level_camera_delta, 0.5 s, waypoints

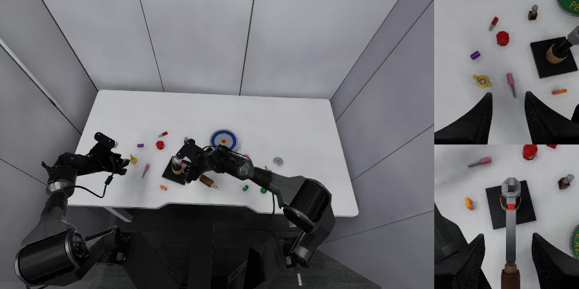R -76 782 350, -44 86 26, 53 2 85, 48. L -321 760 365, 31 82 49, 86 -1 -52, 32. Camera 936, 2 87 49, 100 -2 0

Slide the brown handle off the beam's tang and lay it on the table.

R553497470490500482501 L500500500500500500499
